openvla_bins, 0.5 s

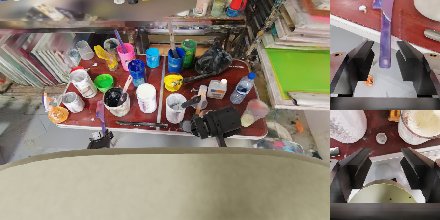R 126 82 735, 10 10 99, 97 20 -12, 41. L -320 120 812, -24 -27 93, 94 -30 16, 31. Base. Head 0 60. Camera 785, -1 -50 -87

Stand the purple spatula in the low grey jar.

128 128 128 128 128 128 138 127 132 138 128 130 134 0 128 128 128 128 128
